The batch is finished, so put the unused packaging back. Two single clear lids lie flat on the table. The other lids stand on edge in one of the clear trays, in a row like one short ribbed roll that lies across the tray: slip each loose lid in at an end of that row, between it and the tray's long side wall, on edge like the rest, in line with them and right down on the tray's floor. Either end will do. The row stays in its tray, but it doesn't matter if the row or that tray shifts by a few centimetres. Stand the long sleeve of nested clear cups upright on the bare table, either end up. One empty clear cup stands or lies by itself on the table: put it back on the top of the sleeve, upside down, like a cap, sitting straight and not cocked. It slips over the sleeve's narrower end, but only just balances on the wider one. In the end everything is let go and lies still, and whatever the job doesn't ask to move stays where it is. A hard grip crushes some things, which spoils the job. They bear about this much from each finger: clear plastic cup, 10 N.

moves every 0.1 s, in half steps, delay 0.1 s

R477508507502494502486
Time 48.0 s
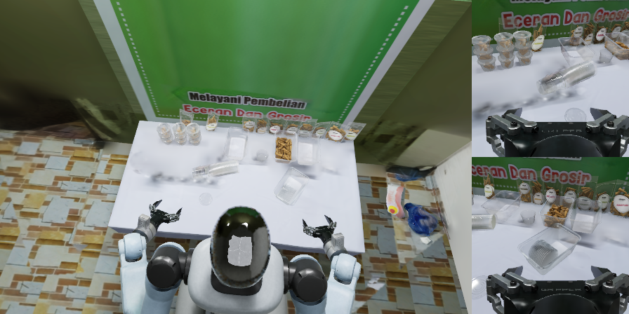C562 R595818341486559580598500518104e571778197 L434819357532558575593496463104e431782212

R453516511502488502486
R435524515502484504489e542480495
R430522518504482504500e552478496
R427530512502482504500
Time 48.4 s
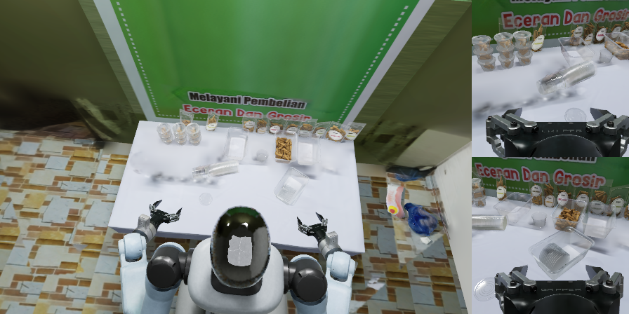C562 R586820344478556580597501526090e574777197 L434819357532558575593496463104e431782212

R457520507500490502500
R457516511500490504500e531498509
R446520516504486502500e540502514
R429526516504482504500
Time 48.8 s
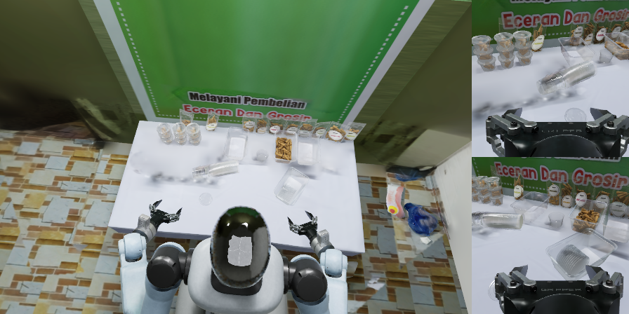C562 R575825347470555578594502534090e580776198 L434819357532558575593496463104e431782212

R457518509500490504500
R457514511502488502500
R442520517504484502500
R428524518504482504500
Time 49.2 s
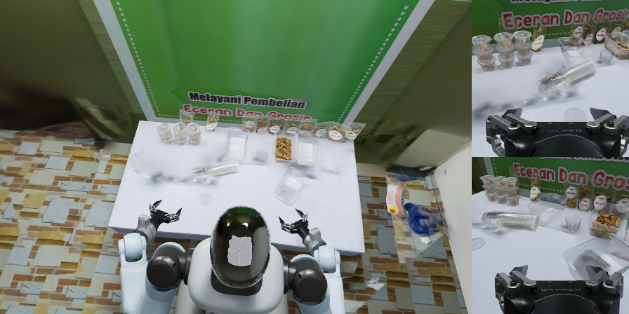C562 R565828349462552576590502543090e584778201 L434819357532558575593496463104e431782212

R457516511502490504500
R457516511500490504500
R443520515502484502500
R429522516504482504500
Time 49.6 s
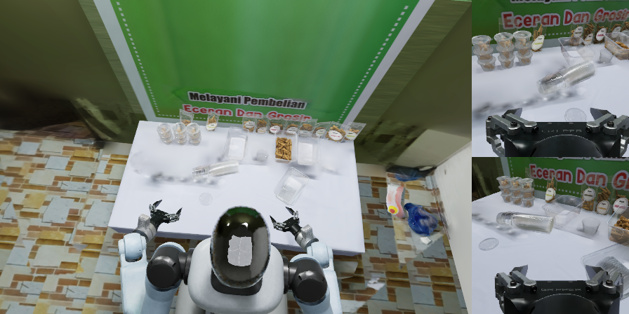C562 R554832352454550574586503551090e587783206 L434819357532558575593496463104e431782212

R457516509502490502500
R457518509502488502500
R441520515502484504500
R430526518502482504500
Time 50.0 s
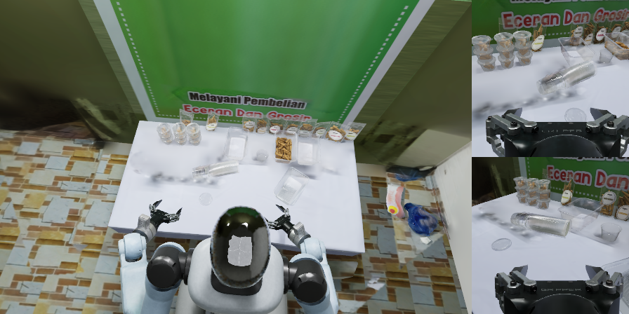C562 R544836355447548570581503559090e589787212 L434819357532558575593496463104e431782212

R457516511502490502500
R457516509502490502500
R443520513504484504500
R429524516504482504500
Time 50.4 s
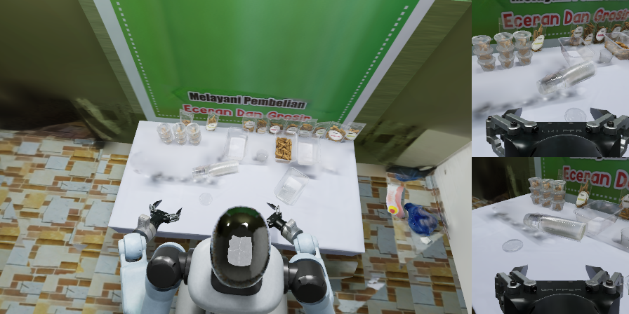C562 R533839357440545566575503566090e590792218 L434819357532558575593496463104e431782212

R459518511502490502500
R455516511502488504500
R441522515502484504500
R430526518502482504500
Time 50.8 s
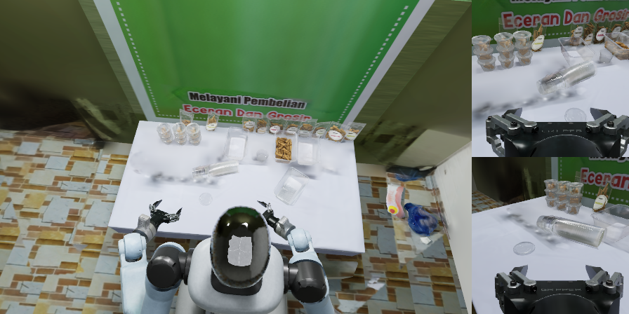C562 R523843360433543561568503573090e590797226 L434819357532558575593496463104e431782212

R457516511502490502500
R457518511502490502500
R443522513502486502500
R429526516502482504500
